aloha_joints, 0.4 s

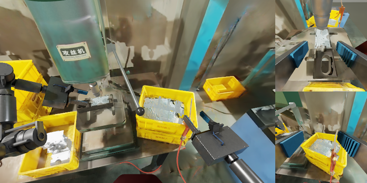R joints 64 -88 60 122 -35 -19 -148, 327 -228 421, 93 33 -16, 31 -94 -13, 74. L joints -127 -88 72 -77 -49 108 74, 474 269 361, 18 -80 -57, -98 -22 0, 63. Torso joints 333. Base. Camera 58 1 882, 66 0 -75, 0 -100 0
[-2.219, -1.533, 1.264, -1.341, -0.863, 1.883, 1.299, 0.85, 1.119, -1.528, 1.039, 2.134, -0.608, -0.335, -2.589, 1.00, 0.333, 0.000, 0.000, 0.000]

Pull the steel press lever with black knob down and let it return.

[-2.219, -1.533, 1.264, -1.341, -0.863, 1.883, 1.299, 0.84, 1.428, -1.410, 0.671, 2.092, -0.613, -0.429, -2.506, 1.00, 0.333, 0.000, 0.000, 0.000]
